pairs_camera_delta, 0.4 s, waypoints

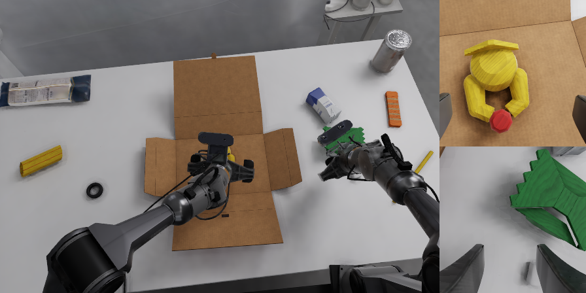R 308 33 850, 2 2 100, 86 -51 -1, 43. L 13 42 855, 15 -19 97, 99 10 -13, 99. Camera 875, -3 -43 -90

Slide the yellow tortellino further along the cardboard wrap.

R: position x=+39 y=+18 z=+14 rotation rx=-13.3 ry=+1.4 rz=+8.1 grip=+1 | L: position x=-7 y=+2 z=+10 rotation rx=-4.4 ry=-7.1 rz=-9.7 grip=+1
